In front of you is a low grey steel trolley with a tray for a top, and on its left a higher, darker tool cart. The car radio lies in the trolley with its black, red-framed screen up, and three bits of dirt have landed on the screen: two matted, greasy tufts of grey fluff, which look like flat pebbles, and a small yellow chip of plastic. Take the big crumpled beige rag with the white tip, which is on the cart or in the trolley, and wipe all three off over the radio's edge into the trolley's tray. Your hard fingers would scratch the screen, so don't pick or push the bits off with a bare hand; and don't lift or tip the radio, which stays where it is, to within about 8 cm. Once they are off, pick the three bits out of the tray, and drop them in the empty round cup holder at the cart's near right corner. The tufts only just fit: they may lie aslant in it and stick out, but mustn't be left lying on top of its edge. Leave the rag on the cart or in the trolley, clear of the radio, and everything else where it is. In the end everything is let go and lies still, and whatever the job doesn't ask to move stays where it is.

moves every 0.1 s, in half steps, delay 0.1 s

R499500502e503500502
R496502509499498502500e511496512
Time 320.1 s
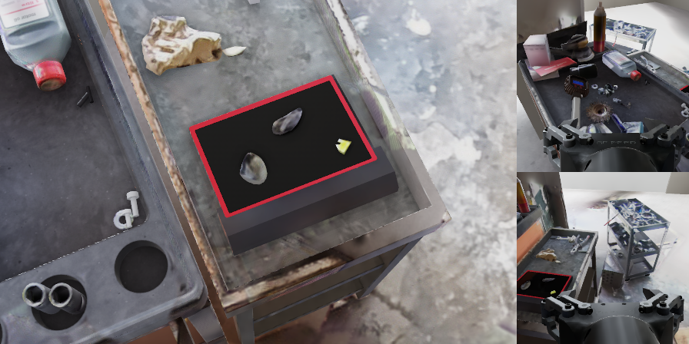C571 R608672327457558569584498554102e630637188 L383676284518559579598495481102e412640147

R491506520499494502500e522494528
R487512530496492502500e532490542
R483518539495490504500e540486555
R476522549493488503500e547482569
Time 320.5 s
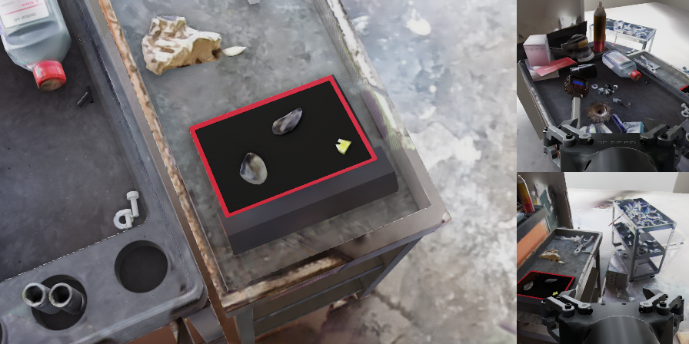C571 R604674332452559566581500558102e635635196 L383676284518559579598495481102e412640147

R471526555493486503500e549478583
R462530561491484503500e549476597
R456540567489484502500e547474611
R448544571490482500500e541472623
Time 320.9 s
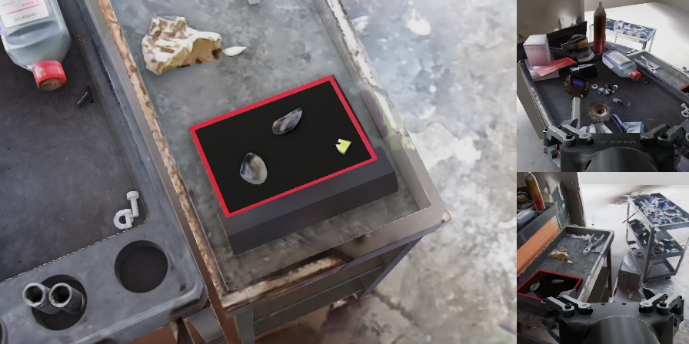C571 R597679345445561557574505567102e644630214 L383676284518559579598495481102e412640147

R440552573488480499500e533472635
R431558574485480497500e522472647
R424562574486482495500e511470656
R418566572487480494500e497470659
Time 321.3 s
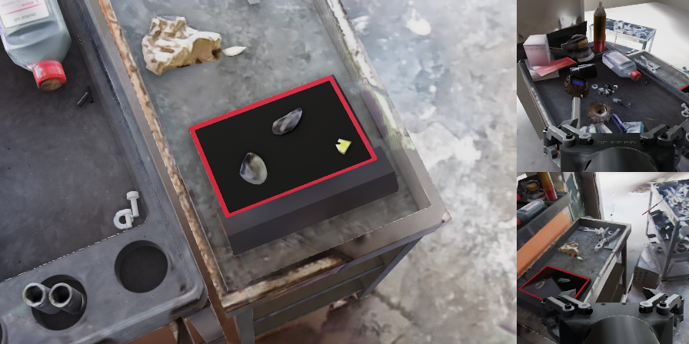C571 R583690360439566543565510576102e648625242 L383676284518559579598495481102e412640147

R412574568486480493500e481474664
R404576568487480491500e464478665
R402576564488480486500e447476663
R397574560491480484500e430478656
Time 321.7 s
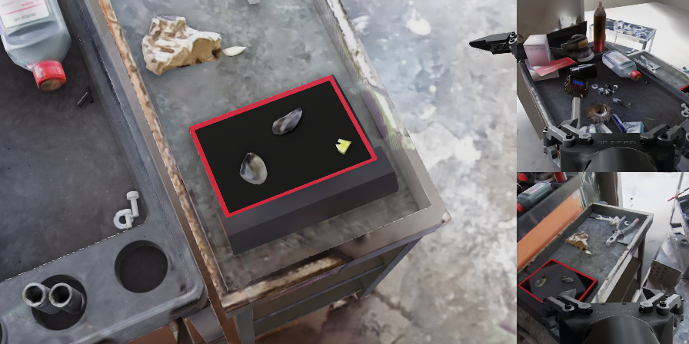C571 R563704372438573528554514583102e642620274 L383676284518559579598495481102e412640147

R392574554494480484500e417482647
R393576545495480482500e404486638
R390570543497480483500e393490626
R389566537500480483500e385494613
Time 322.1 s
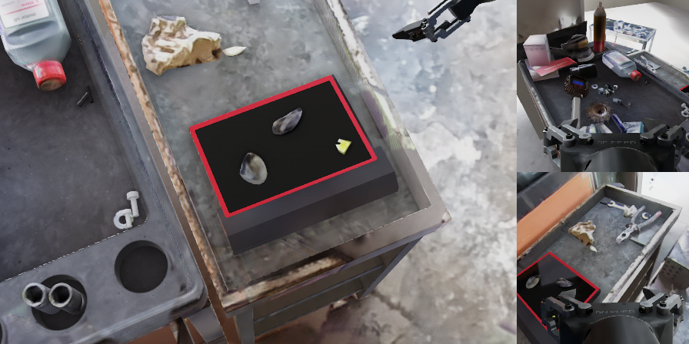C571 R540718382443580517543512590102e624617301 L383676284518559579598495481102e412640147

R390562533503480482500e380496599
R389556527504480483500e377498585
R391548524506482485500e379500569
R394540519506484487500e384502555
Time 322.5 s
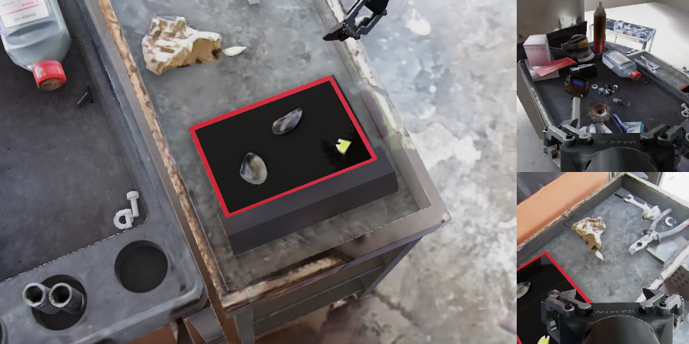C571 R517729388450586511531505595102e601616319 L383676284518559579598495481102e412640147

R399534515508484489500e390502543
R407530511508484491500e398504534
R415524507507486493500e410504525
R429518507507490493500e424504515
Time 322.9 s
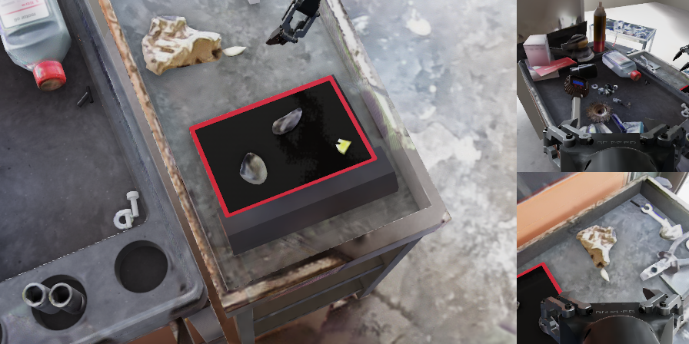C571 R500734389454588511522500598102e583616326 L383676284518559579598495481102e412640147

R441512505506492495500e439504511
R457508502505494496500e457502506
R476506503e473502503
R492504502e490502500
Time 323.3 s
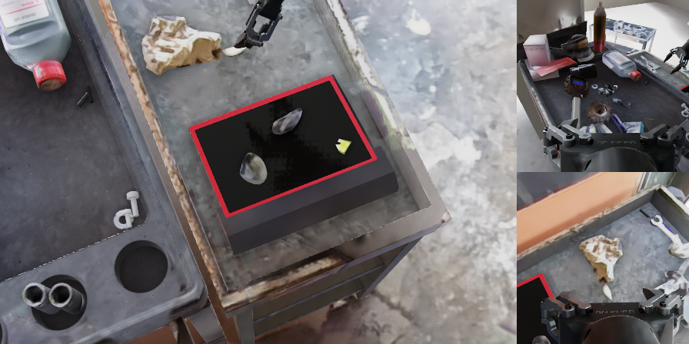C571 R488736389456589511516495599102e572617328 L383676284518559579598495481102e412640147

hold
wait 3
R496510502501498498493
R491520503504496498493
R484528501504494498494
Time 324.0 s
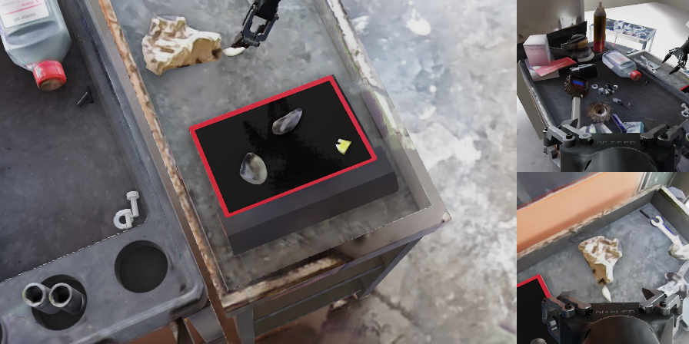C571 R488737390456589512516494599099e570618329 L383676284518559579598495481102e412640147

R490520500
R492520502501496498492
R492520502501494498493
R488524499501494498495
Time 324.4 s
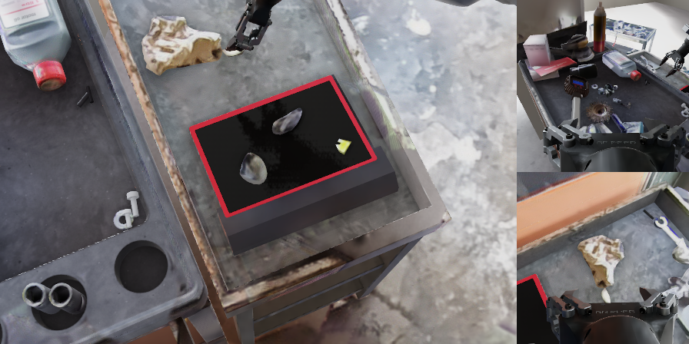C571 R485742390457589512512493599090e566621329 L383676284518559579598495481102e412640147

R490520500
R492518502503496499492
R492518502504496498492
R494516501502496497494
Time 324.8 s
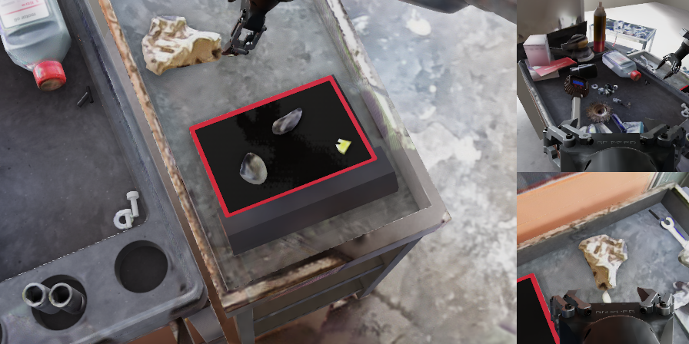C571 R483746390457590512509491599083e563624329 L383676284518559579598495481102e412640147

R493514500
R494514501
R494512501503498499500
R496510499
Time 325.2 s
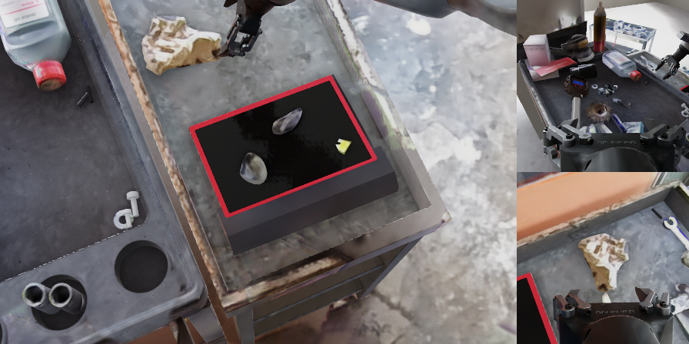C571 R482748391458590512508490599082e561626329 L383676284518559579598495481102e412640147

R496508499500498500493
R496510499500496500493
R496510502501498498494
R497510501
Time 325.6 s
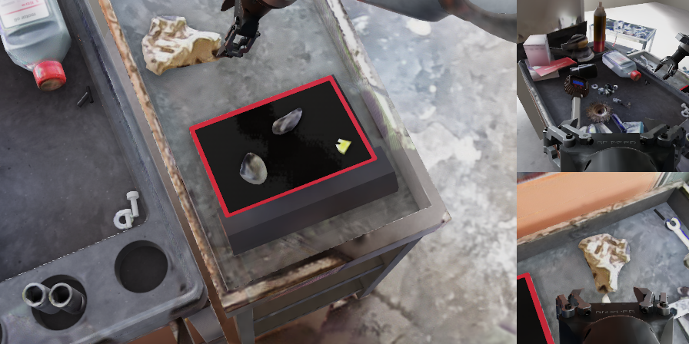C571 R481750391458590512506489599076e560628329 L383676284518559579598495481102e412640147

R496510499501498498500e498514499
R497510501
R493508500500498500500
R494508501
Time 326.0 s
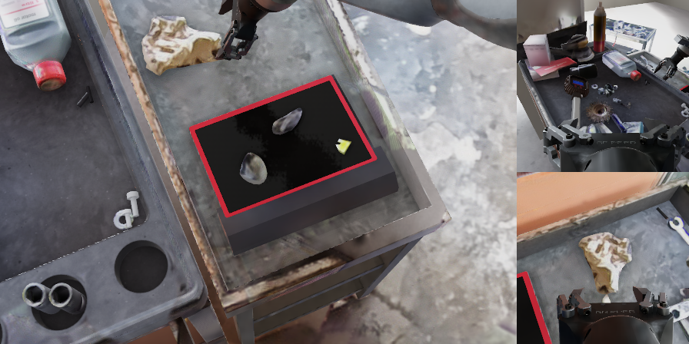C571 R481752391459590513505489599075e559630329 L383676284518559579598495481102e412640147

R493508500
R496508499500498500500
R497504501
hold
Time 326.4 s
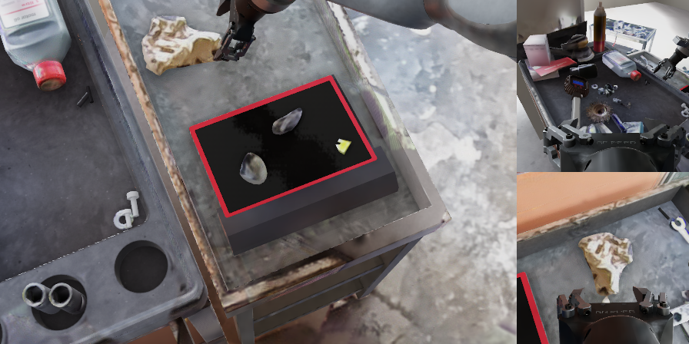C571 R479753391458590512504488599075e558632328 L383676284518559579598495481102e412640147

hold
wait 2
R496508499
R491516499
R490518498
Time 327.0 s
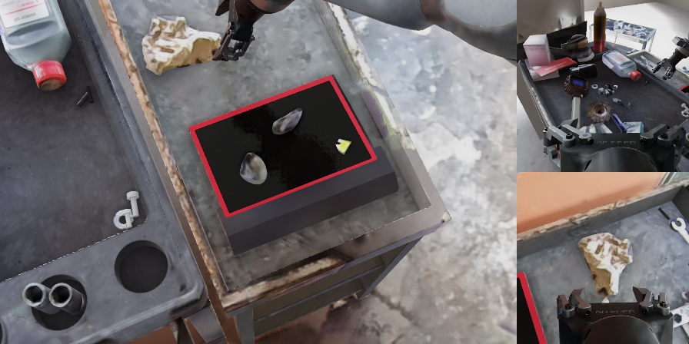C571 R479755391458590512504488599075e556633328 L383676284518559579598495481102e412640147

R491516499
R492514502
R494512501
R494510501
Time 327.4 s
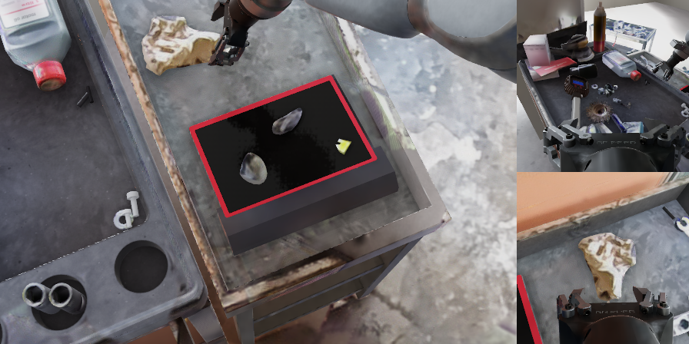C571 R477757391458590512504489599075e554636328 L383676284518559579598495481102e412640147

R494508501
R493510500
R494510501
R496508499
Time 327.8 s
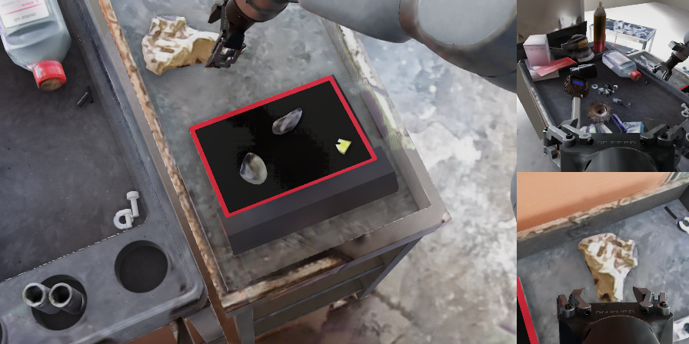C571 R476759391458590512504489599075e552638327 L383676284518559579598495481102e412640147

R496508502
R497506501
R497506501
R497508501
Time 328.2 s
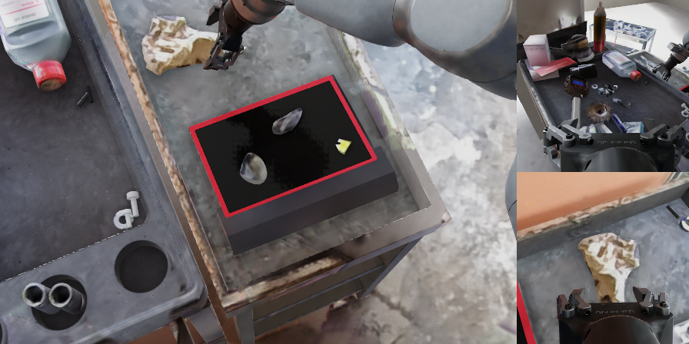C571 R475760391458590512504488599075e551640326 L383676284518559579598495481102e412640147

R496510499
R497510501
R497508501
R499508502
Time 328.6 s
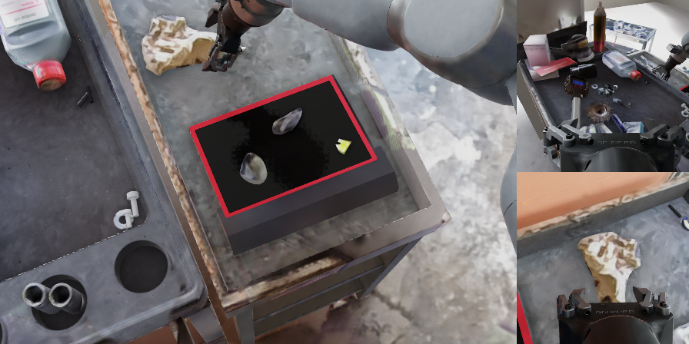C571 R474762391458590512504488599075e550641326 L383676284518559579598495481102e412640147

R500506500
R500504500
R500502500503500499460
R500502500503500499460
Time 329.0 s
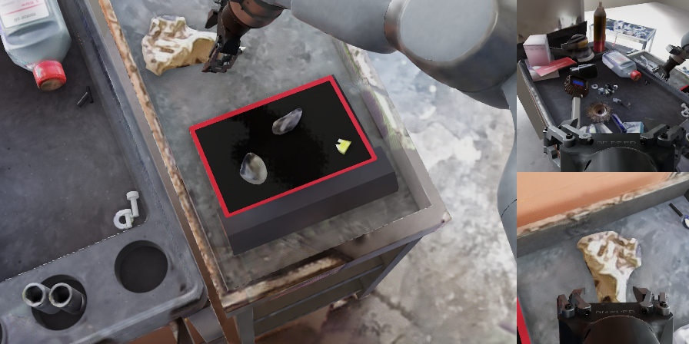C571 R474763391458590513504487599065e550642326 L383676284518559579598495481102e412640147

R501500496500498500460
R502502497498500499460
R503502499498500499460
R502502501500500500460
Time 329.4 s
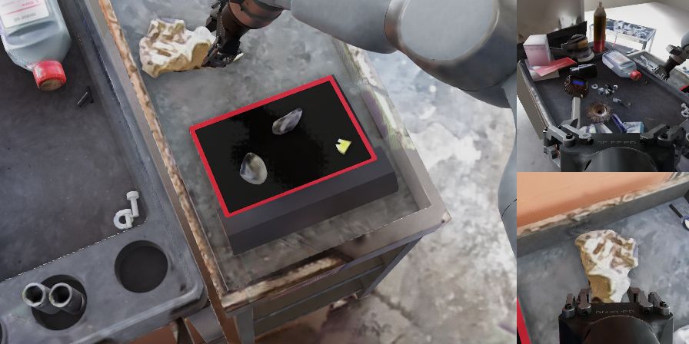C571 R474763391459590512504488599055e550642326 L383676284518559579598495481102e412640147

hold
hold
hold
hold
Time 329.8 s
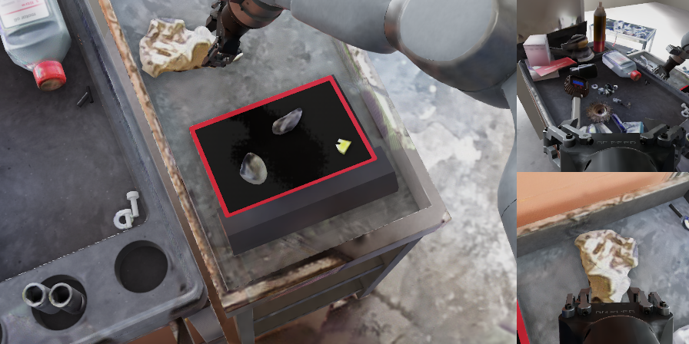C571 R474763391458590513504488599055e550641326 L383676284518559579598495481102e412640147

R501490498
R502478497498502499490
R501468498
R497462501500504500490
R494462501502504501460
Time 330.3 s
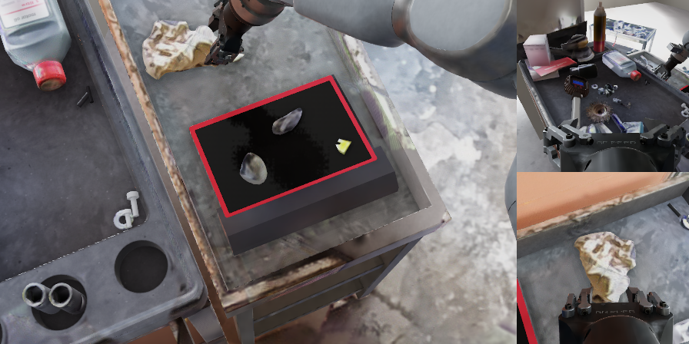C571 R476759390460591513505488599052e552637327 L383676284518559579598495481102e412640147

R493468500501502503460
R495468497499502502460
R497466498499504502490
R494460498
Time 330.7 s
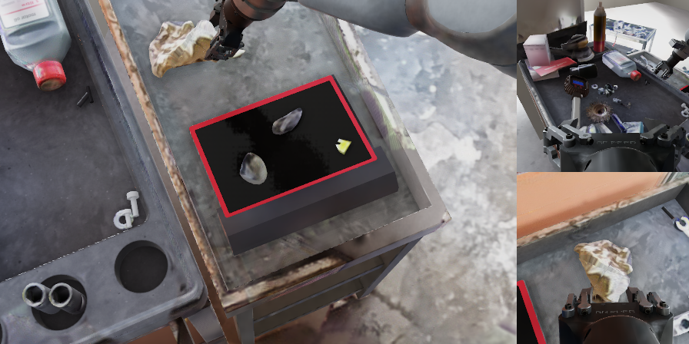C571 R476754390460591514507488599051e555632328 L383676284518559579598495481102e412640147

R495462497500504500490
R498462496
R493460495499502502490
R497468498
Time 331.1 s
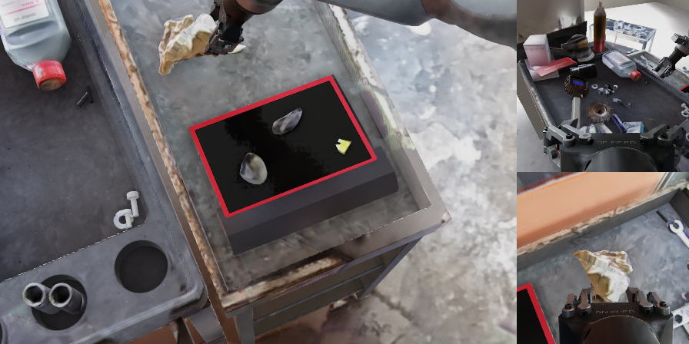C571 R477749389462591514509489599051e557627329 L383676284518559579598495481102e412640147

R498468496500506500490
R501468491498510499490
R498464489497510501490
R500464490499510502490
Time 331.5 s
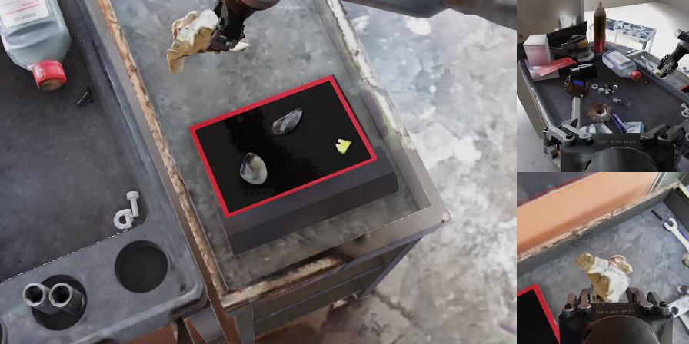C571 R478744387464592515514490598051e560623329 L383676284518559579598495481102e412640147

R501464491500510500490
R501464488498508499490
R499466487498508499490
R502466490500510500490
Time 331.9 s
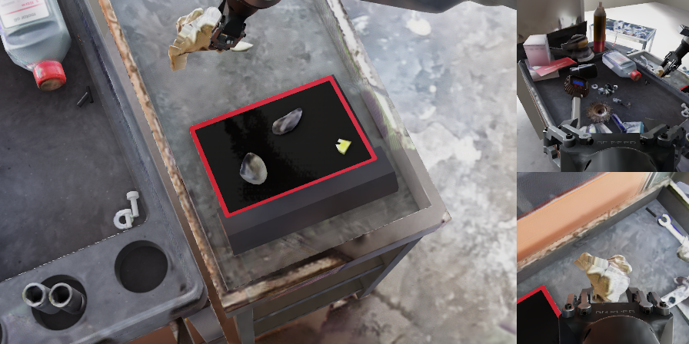C571 R480739385466593517521490597051e564618329 L383676284518559579598495481102e412640147

R504466488497510501490
R502466487497508501490e502460497
R501466491500508500490e498456496
R505468489501508498490
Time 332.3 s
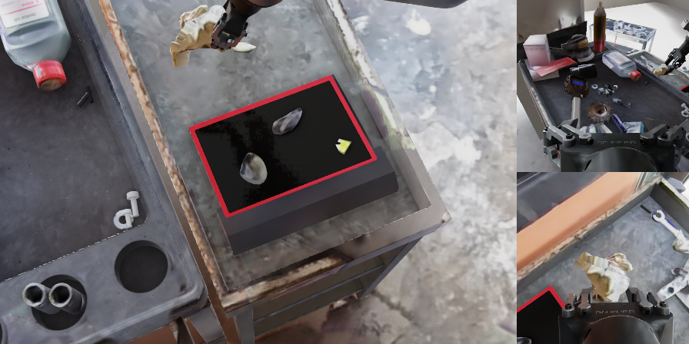C571 R482734383468593517528492596047e567613328 L383676284518559579598495481102e412640147

R502476490498506499460
R502476490498506499460
R501470491500508500460e497462493
R502466490500508500490e494454491
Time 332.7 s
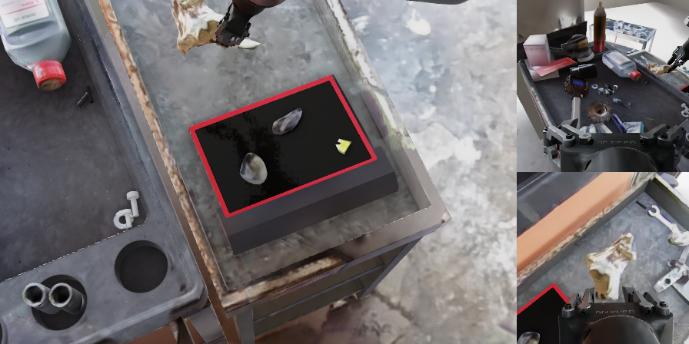C571 R484730381471594518534492594042e568608328 L383676284518559579598495481102e412640147

R507468490499508497490
R506470487499508497490
R501476491500506500490
R495484497e489474495
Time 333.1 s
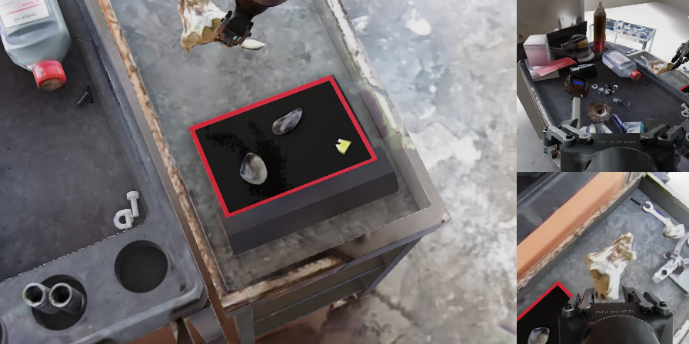C571 R486725378474595519539492592042e568601326 L383676284518559579598495481102e412640147

R493490500e483480496
R496494502
R494494501
R493494500
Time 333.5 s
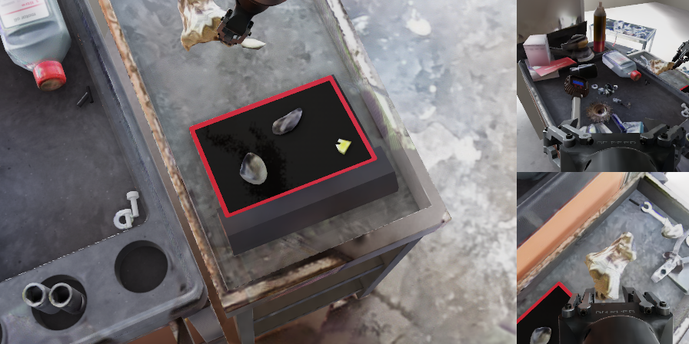C571 R486724378474595520540492591042e567599326 L383676284518559579598495481102e412640147

R493494500
R494496501
R496496499
hold
hold
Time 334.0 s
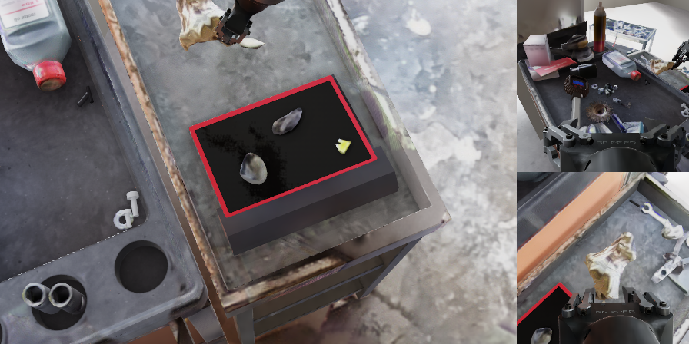C571 R486724378473594520540492591042e567598326 L383676284518559579598495481102e412640147

hold
hold
R502502490
R506502477498502499490
R507504469
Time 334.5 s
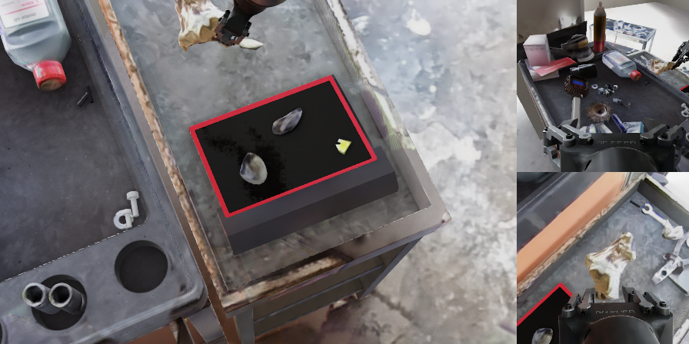C571 R486724376474594520540492591042e567597325 L383676284518559579598495481102e412640147

R507502473498504499490e492478494
R506504470496504499490e487474494
R511504474
R512506472499502497490
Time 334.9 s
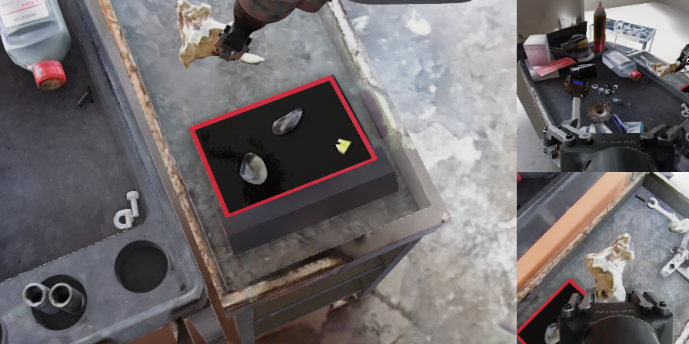C571 R486724371474595518542494591041e567595325 L383676284518559579598495481102e412640147

R511504471498504499490
R509504470
R508502471498502499490e495484494
R507502469497504498490e492482494
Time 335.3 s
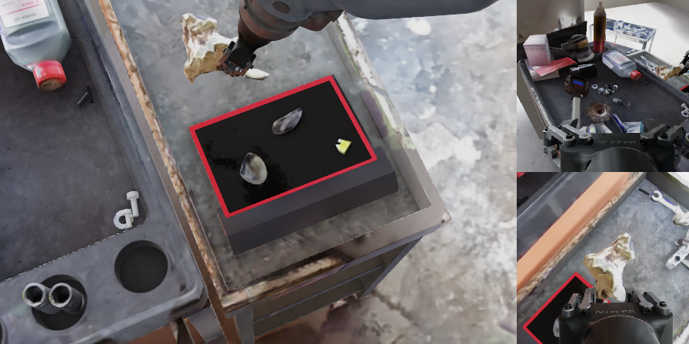C571 R488725366475595518544494590041e568593324 L383676284518559579598495481102e412640147

R509504472
R509506472
R511506471497502498490
R511504471497504498490
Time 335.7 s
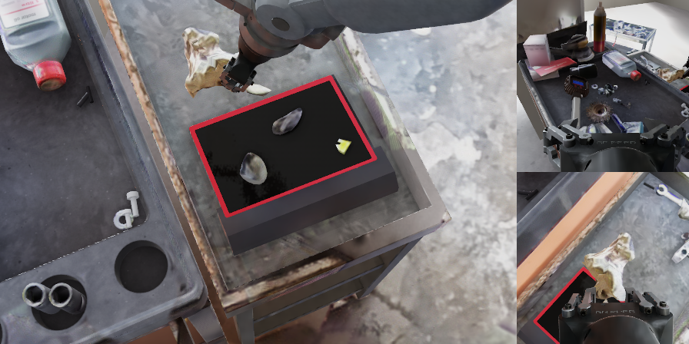C571 R489725359477596517546495589041e567591323 L383676284518559579598495481102e412640147

R509504472
R506502470497502501490
R507502469497504501490
R508502471e498490496
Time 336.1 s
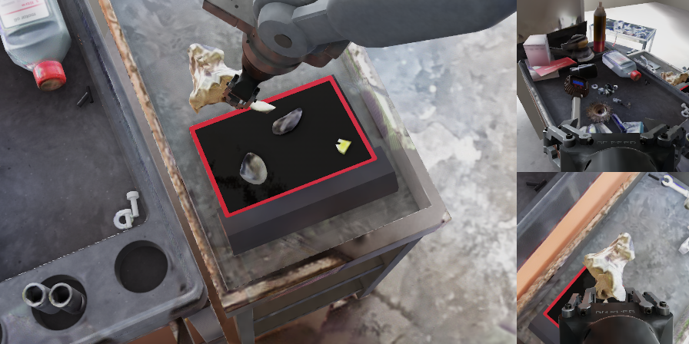C571 R490726354478596516548496588041e568590323 L383676284518559579598495481102e412640147

R506504470497502498490e497490498
R511504471
R508504471498502499490
R506504467497504501490
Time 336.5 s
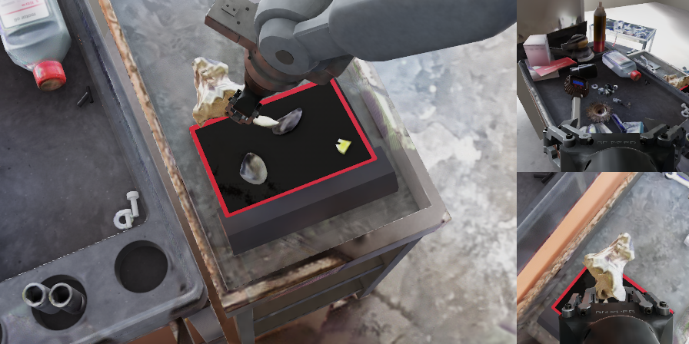C571 R491726349479596515549497587041e568589322 L383676284518559579598495481102e412640147

R506502470
R506502470498502499490
R508502471498504499490
R506502470
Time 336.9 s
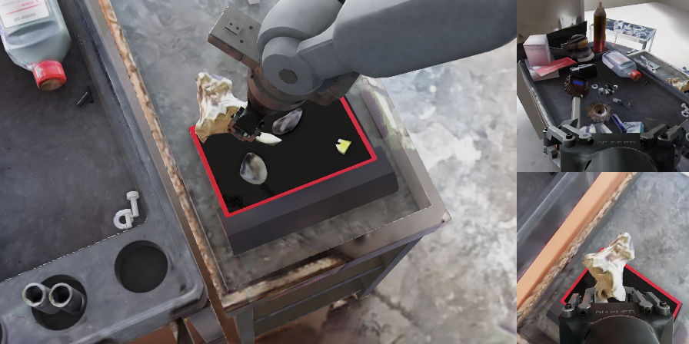C571 R493727342480597515551498586041e569588322 L383676284518559579598495481102e412640147

R506502470497502498490
R506504470
R505502472498502499490e513508502
R507504469497504501490e515510503
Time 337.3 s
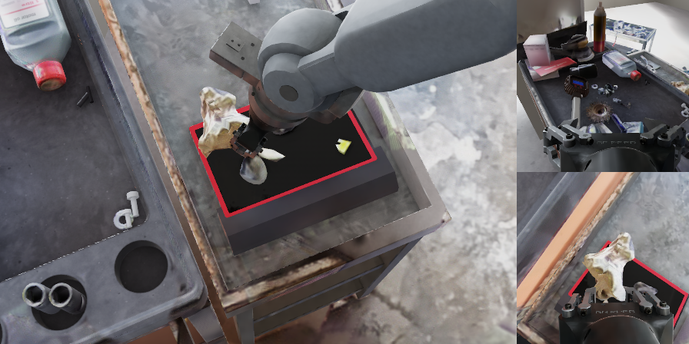C571 R494727337481597514553498585041e570588322 L383676284518559579598495481102e412640147

R506504467
R507504469497502498490
R507504469497504498490
R506502470e510510502
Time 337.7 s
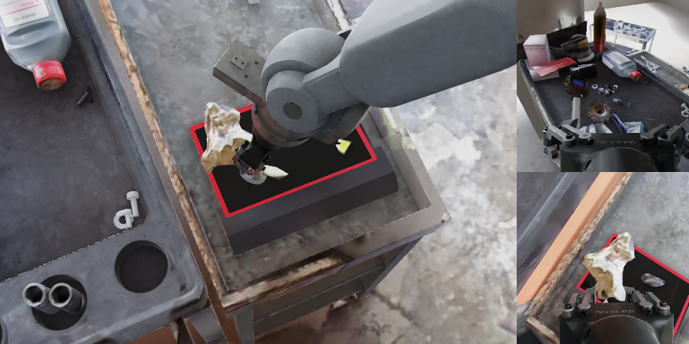C571 R495728331482598512555500583041e571589322 L383676284518559579598495481102e412640147

R506504470e515512503
R506504467496502499490
R506504467
R506504470498504499490
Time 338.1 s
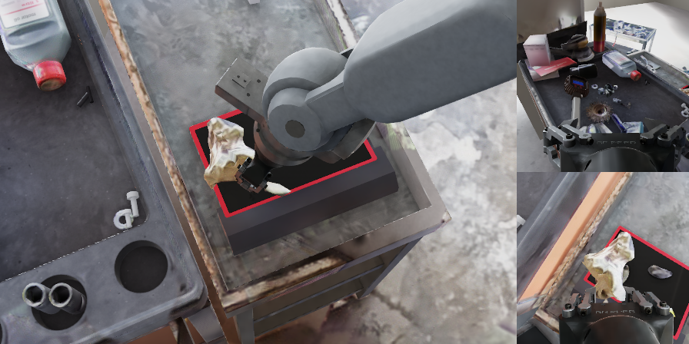C571 R496729325482598511556500583041e572590322 L383676284518559579598495481102e412640147

R506504470
R506504467496502499490e514516505
R506504467e518520505
R507506469496504499490
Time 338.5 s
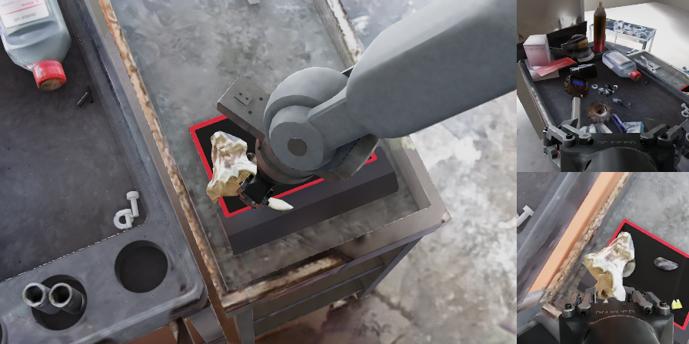C571 R497729320483598511558501582041e573591323 L383676284518559579598495481102e412640147

R507504469
R509506470498504499490
R510506468
R508508467497502498490e515524506
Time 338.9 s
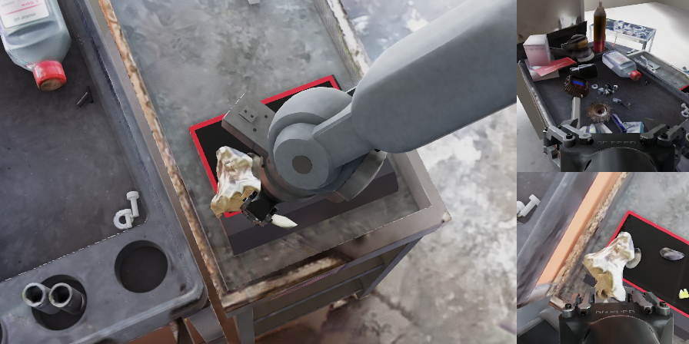C571 R499730314484598510560502580041e575594323 L383676284518559579598495481102e412640147

R509508470e518528505
R509510470
R512510472
R517512473
